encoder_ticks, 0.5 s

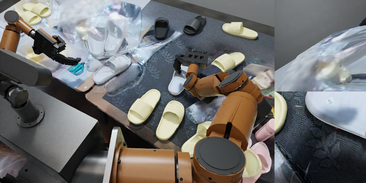R joints -17 63 135 58 -15 -50 -31, 699 -231 87, -15 13 -98, -87 46 19, 110, tips -95 -59 160, -149 -176 146, -124 -197 143, -37 -90 42, -19 -109 35. L joints -76 -52 -148 93 -115 -117 -29, 464 478 150, 90 5 -44, 12 -98 15, 146, tips -94 48 166, -178 203 121, -154 227 118, -37 91 42, -19 109 34. Camera -188 -390 1039, 52 28 -81, 48 -88 0
1854,2766,3589,2704,1876,1477,1700,110,-95,-59,160,-149,-176,146,-124,-197,143,-37,-90,42,-19,-109,35,1188,1453,363,3104,734,718,1718,146,-94,48,166,-178,203,121,-154,227,118,-37,91,42,-19,109,34

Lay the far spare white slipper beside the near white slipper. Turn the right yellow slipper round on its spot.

1925,2906,3621,2917,2315,1059,1555,110,-96,-59,161,-149,-176,146,-124,-197,143,-38,-91,42,-19,-109,35,992,1366,481,3101,747,901,1387,131,-94,52,164,-166,194,132,-142,216,129,-37,91,42,-19,110,34
